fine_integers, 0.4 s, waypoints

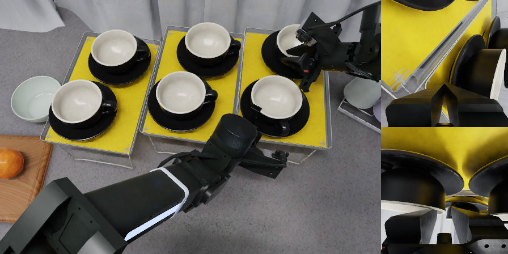R 583 -229 200, 50 65 -57, -82 56 -9, 22. L 429 -135 149, 63 -51 -59, 45 -38 81, 0. Camera 149 -9 752, 43 1 -90, -2 -100 -2
58343,-22872,20027,-10829,19334,4494,2232,42942,-13518,14866,20298,9568,5030,0

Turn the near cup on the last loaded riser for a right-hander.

55534,-23839,24316,-7789,21134,3815,2296,42465,-13489,14191,20567,9568,4842,0
